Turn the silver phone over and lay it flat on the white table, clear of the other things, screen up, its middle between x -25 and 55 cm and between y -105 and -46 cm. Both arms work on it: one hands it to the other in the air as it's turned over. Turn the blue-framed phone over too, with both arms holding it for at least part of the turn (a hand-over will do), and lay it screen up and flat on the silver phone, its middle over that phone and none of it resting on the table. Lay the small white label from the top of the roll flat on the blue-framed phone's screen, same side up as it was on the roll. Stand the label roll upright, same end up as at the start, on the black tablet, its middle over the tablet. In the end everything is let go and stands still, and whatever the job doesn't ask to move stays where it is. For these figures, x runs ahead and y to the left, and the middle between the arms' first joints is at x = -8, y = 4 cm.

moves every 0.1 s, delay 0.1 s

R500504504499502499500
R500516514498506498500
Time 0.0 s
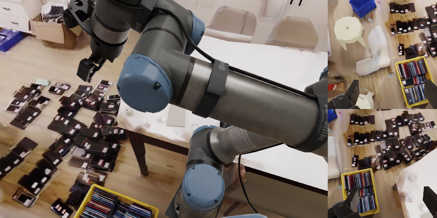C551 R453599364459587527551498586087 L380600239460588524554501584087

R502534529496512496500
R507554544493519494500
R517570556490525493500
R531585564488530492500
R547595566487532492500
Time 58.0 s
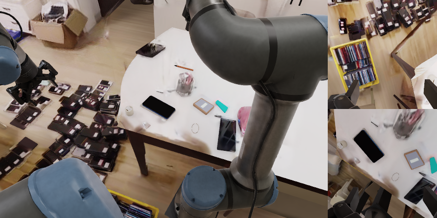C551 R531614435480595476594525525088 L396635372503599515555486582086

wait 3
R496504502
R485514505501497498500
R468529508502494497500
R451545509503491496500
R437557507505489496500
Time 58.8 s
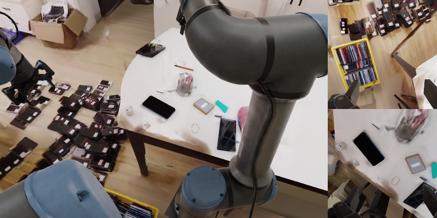C551 R521623438485596477593522531088 L395634371503599515555486582086

R426567502506486495500
R419574493507485495500
R416577482508484496500
R417577471508484496500
R422574462509484497500
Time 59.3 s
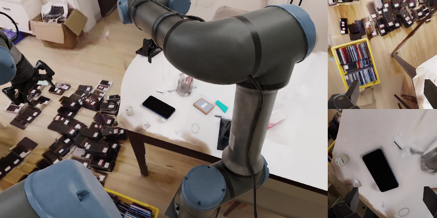C551 R490652435495599484585512551088 L395634371503599515555486582086

R431570456508485497500
R442563452508486499500
R454553454507488499500
R465542458506490500500
R476530467505492500500
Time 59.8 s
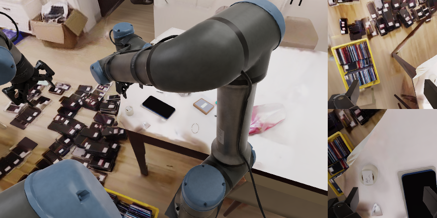C551 R462681415500600496572503569088 L395634371503599515555486582086

R486519479503495500500
R495508491
R499502498
hold
hold
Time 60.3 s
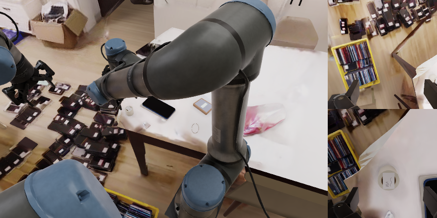C551 R457688407500600500568500574088 L395634371503599515555486582086

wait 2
R500502500500500500460
R500504500500500500460
R499509500500500500460
R499513500500500500460
R499515500500500500474
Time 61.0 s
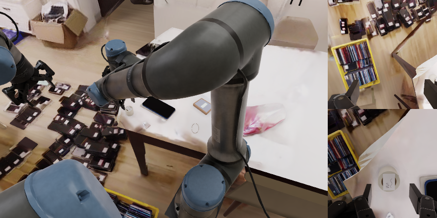C551 R457690407500600500568500574047 L395634371503599515555486582086

R500514500500500500481
R500510500
R500507500
R500506500
R500505500
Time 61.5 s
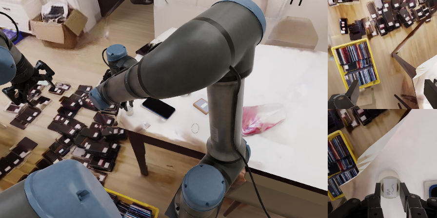C551 R457694408500600500568500574029 L395634371503599515555486582086

R501504500
R500502500
R500501500
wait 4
R500500500500500500491
R500500500500500500491
R500500500500500500491
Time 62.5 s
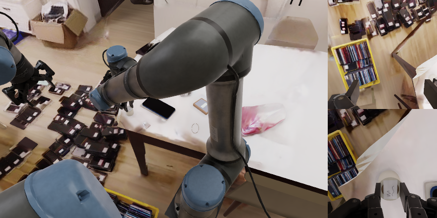C551 R456695407500600500568500574025 L395634371503599515555486582086

R502500499
R501499500
hold
hold
hold
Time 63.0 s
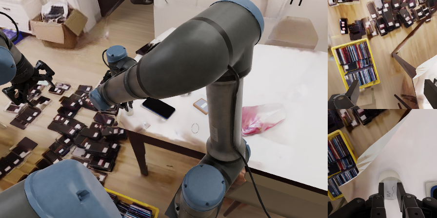C551 R457695407500600500568500574020 L395634371503599515555486582086

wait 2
R500498500
R500496500
R500492500
R499488500
R499485500
R499484500
R499486501
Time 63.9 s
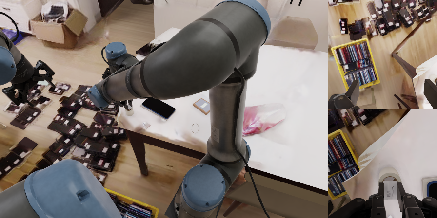C551 R457690407500600500568500574020 L395634371503599515555486582086

R499488501
R499494501
R499497500
hold
hold
